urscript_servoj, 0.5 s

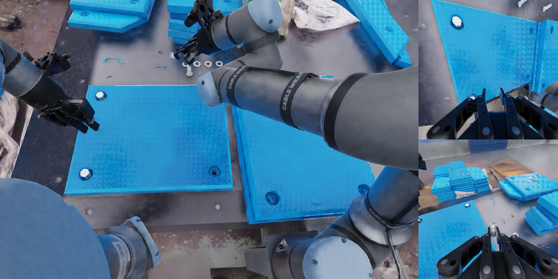R joints -63 -111 -110 -8 116 -25, 614 13 189, 33 65 -68, 88 -47 -3, 16. L joints -61 -85 -116 -90 75 40, 387 264 170, -18 -40 -90, -11 -90 42, 37. Camera 61 6 753, 41 -9 -91, -10 -99 5
servoj([-1.1028, -1.9379, -1.9250, -0.1419, 2.0205, -0.4298]) # right
rq_move(209) # right
servoj([-1.0573, -1.4875, -2.0265, -1.5704, 1.3066, 0.7056]) # left
rq_move(146) # left

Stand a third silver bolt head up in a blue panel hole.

servoj([-1.0730, -2.2060, -2.0665, 1.0411, 2.1590, -0.0132]) # right
rq_move(255) # right
servoj([-1.1850, -2.2326, -1.2083, -2.4635, 0.8610, 1.2418]) # left
rq_move(145) # left
